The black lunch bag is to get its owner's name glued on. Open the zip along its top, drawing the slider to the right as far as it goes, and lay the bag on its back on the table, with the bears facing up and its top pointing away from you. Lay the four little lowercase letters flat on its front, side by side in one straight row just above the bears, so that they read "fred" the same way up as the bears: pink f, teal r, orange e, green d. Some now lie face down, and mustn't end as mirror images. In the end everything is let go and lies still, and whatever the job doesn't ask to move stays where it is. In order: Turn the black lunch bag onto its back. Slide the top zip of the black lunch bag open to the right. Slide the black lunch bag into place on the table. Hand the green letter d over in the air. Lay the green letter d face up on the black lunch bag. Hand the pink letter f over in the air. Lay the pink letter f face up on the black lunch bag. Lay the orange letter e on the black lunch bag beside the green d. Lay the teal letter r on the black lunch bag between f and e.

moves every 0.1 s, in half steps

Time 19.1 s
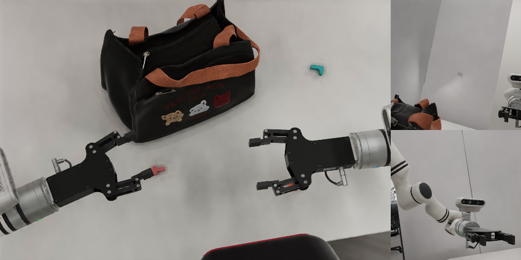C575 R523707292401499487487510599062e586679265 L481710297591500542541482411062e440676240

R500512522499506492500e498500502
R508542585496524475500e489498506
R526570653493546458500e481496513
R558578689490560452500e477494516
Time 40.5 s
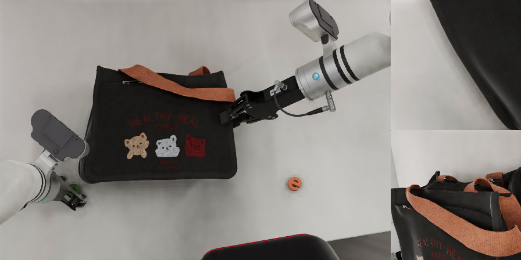C575 R514729316422558477560580498021e574665285 L444759290509599511576500436044e418664233

R495494503
R496496501
R498498500504502501500
R498500502508506499500
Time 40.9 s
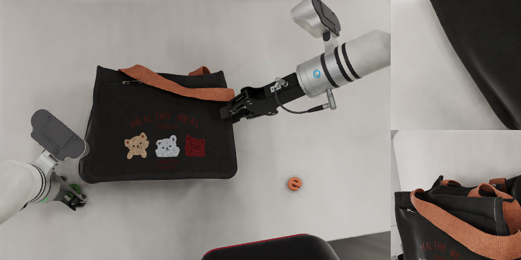C575 R514728317421559480560580499021e574666283 L444759290509599511576500436044e418664233

R494508491509508497500
R493510493513510496500
R494508491508506499500
R494504489
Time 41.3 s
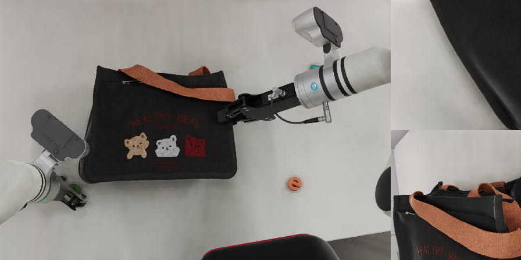C575 R513730316421560488561579501021e570673275 L444759290509599511576500436044e418664233

hold
hold
hold
R502500500500500498478
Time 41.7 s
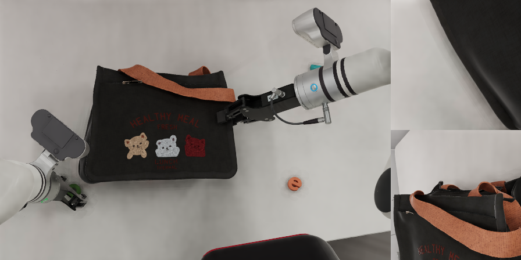C575 R513730316421561488561579501017e569673275 L444759290509599511576500436044e418664233

R500500500500500498478
R500500500500500500488
R500500500500500500488
R500500500500500500489
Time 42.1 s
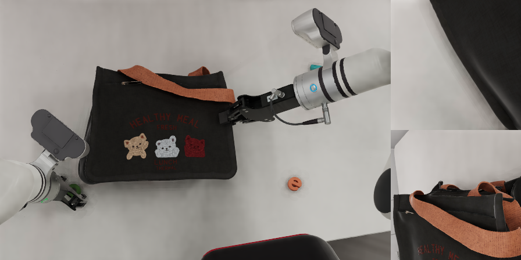C575 R513730316421561488561579501012e569673275 L444759290509599511576500436044e418664233

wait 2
R503494505
R503490509
R508478522
R513468531
R531466544502504500490
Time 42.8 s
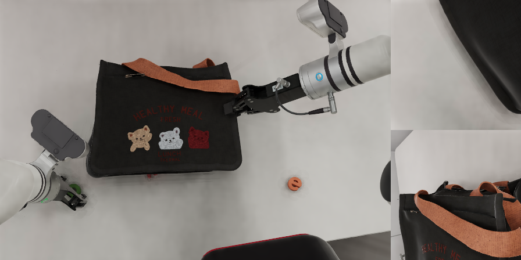C575 R516726320422561488562579501011e571670278 L444759290509599511576500436044e418664233

R546472549502508500490
R537484535502506500490
R535492531504506501490
R538496529504506503490
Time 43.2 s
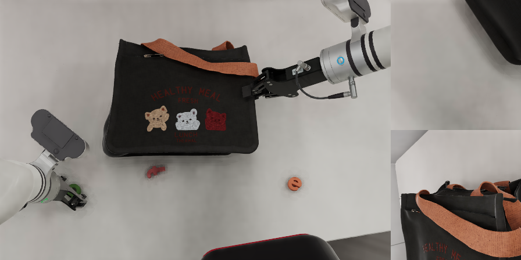C575 R523724326422561492562579499010e577667282 L444759290509599511576500436044e418664233

R543498532502508500490
R531496522
R522502516502504500490
R516506513
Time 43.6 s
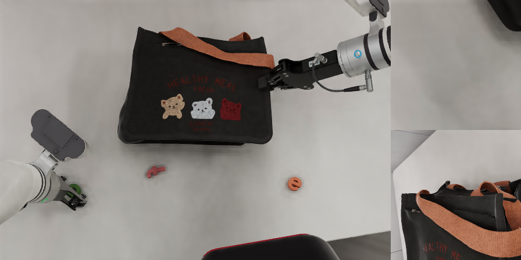C575 R529725330422562495562578498010e581665284 L444759290509599511576500436044e418664233

R516508513
R512504512502504502490
R508500512e514498498
R503504505
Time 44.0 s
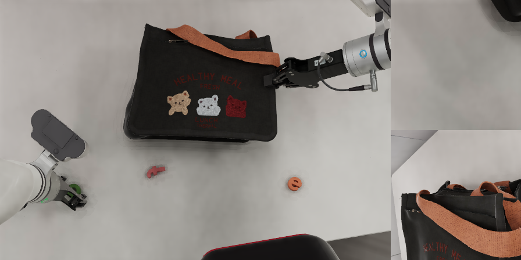C575 R532727331421562496562578497010e584664285 L444759290509599511576500436044e418664233

R504506503
R503508505
R503506505
R504508503
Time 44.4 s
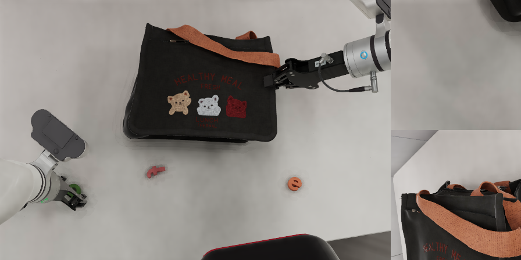C575 R532727331421561496561579497010e585663286 L444759290509599511576500436044e418664233

R504508503
R504508503
R504508503
R504506503
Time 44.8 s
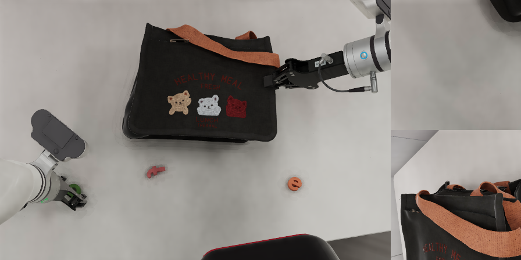C575 R532728332420560496560580497010e585663286 L444759290509599511576500436044e418664233

R504506503
R504506503
R504506501
R504504501
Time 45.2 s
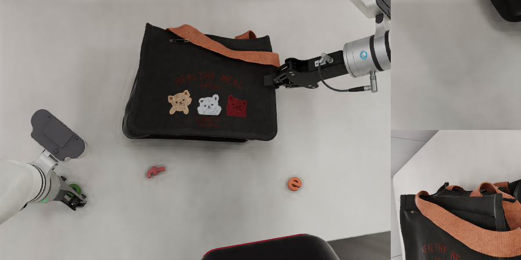C575 R532728332421561497561579497010e585663286 L444759290509599511576500436044e418664233

R502504498
R502504498
hold
hold
R500502498500500500514 L500500500500500500460
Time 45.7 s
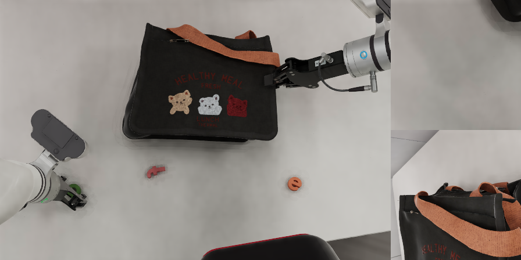C575 R532728332421561497561579497011e585663286 L444759290509599511576500436038e418664233

R500502498500500500513 L500500500500500500460
R498498498500500500510 L500500500500500500468
R494492499 L500500500500500500468
R494494499 L500500500500500500468
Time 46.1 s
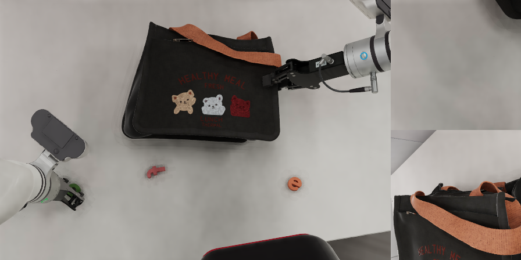C575 R532729332422562497562578497021e585663286 L444759290509599511576500436032e418664233

R496496499
R498496502
R500496502
R502496500
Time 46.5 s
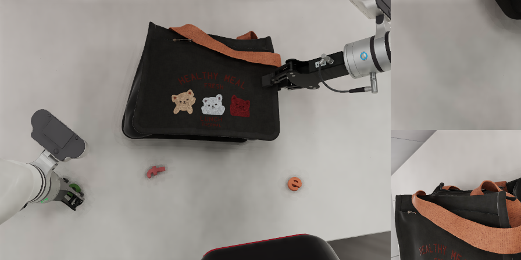C575 R532728332421562497562579497021e585663285 L444759290509599511576500436032e418664233

R514486500 L500498500
R526478501 L500496500
R544464504 L500472498
R554452505 L496450497
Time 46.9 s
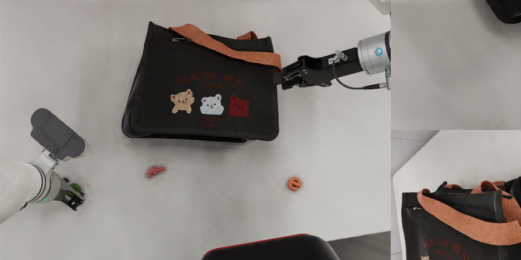C575 R538723331421561496562579497021e587662286 L445755290510599511576500435032e417663232

R540450483496492501500 L500450500501502492490
R520452457489480504500 L506460499503504484490
R509454449489478504500 L509468495503502482490
R508454453491480503500 L514470498505502481490
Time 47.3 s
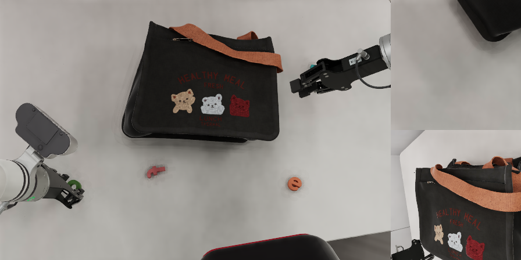C575 R542714323421559483560580499021e591658288 L447747290521597513574493433032e413659230

R504460444489478504500 L520470500505502481490
R501460439489476504500 L523470498505502481490
R500474465494486501500 L513482498504502489490
R496476463494488501500 L513484498502502488490
